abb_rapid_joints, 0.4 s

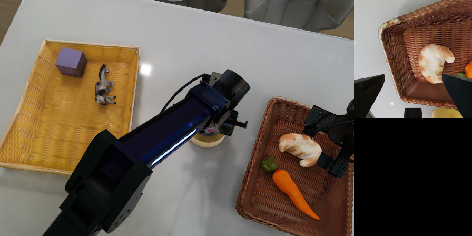R joints -22 116 65 -19 -7 -81, 397 -371 145, 34 1 -94, -83 46 -30, 83. L joints -42 158 125 -41 -8 -24, 449 -91 84, 28 -6 -96, 24 97 1, 46. Camera 147 -26 895, 35 2 -94, 5 -100 0
T_ROB_R: MoveAbsJ [-21.7,116.4,65.3,-19.2,-7.2,-80.9], vmax, fine, tool0;
T_ROB_R: g_MoveTo 82.9;
T_ROB_L: MoveAbsJ [-42.0,157.7,125.5,-41.3,-8.0,-24.2], vmax, fine, tool0;
T_ROB_L: g_MoveTo 46.2;

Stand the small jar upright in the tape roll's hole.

T_ROB_R: g_MoveTo 83.8;
T_ROB_L: MoveAbsJ [-41.8,161.6,125.6,-36.8,-8.0,-24.1], vmax, fine, tool0;
T_ROB_L: g_MoveTo 31.4;
